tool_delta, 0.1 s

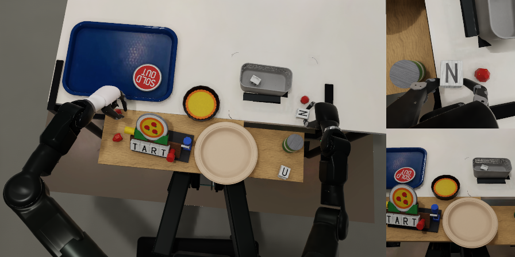R 397 1177 312, -29 95 15, 25 -8 97, 32, tips 0 98 183, 1 145 181, -8 100 123, -30 101 120, -51 110 120. L -233 1097 296, 46 83 -32, 17 27 95, 20, tips 12 112 183, 12 147 184, 14 106 127, 37 110 123, 59 116 121. Camera 1233, 0 98 22, 100 0 0

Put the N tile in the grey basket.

R524511488498488484485t500500500r500500500 L500500500500500500505t500501500i500499500r500500500
